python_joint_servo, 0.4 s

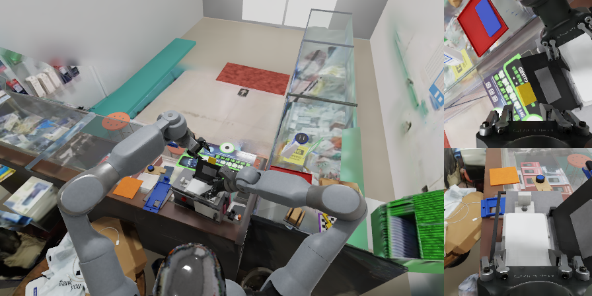R joints -116 -53 74 108 108 -21 -11, 510 -8 181, 34 61 -72, 87 -49 0, 64. L joints 114 72 -84 -70 -44 -13 62, 600 -26 330, 28 -39 -88, -51 72 -48, 41. Camera -105 -49 1154, 67 -5 -74, -6 -100 1
right.servo_j([-2.020, -0.919, 1.294, 1.883, 1.881, -0.369, -0.191])
right.gripper.move(0.064)
left.servo_j([1.982, 1.256, -1.458, -1.220, -0.775, -0.234, 1.083])
left.gripper.move(0.041)

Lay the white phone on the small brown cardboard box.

right.servo_j([-1.962, -0.926, 1.285, 1.876, 1.911, -0.385, -0.218])
right.gripper.move(0.038)
left.gripper.move(0.042)
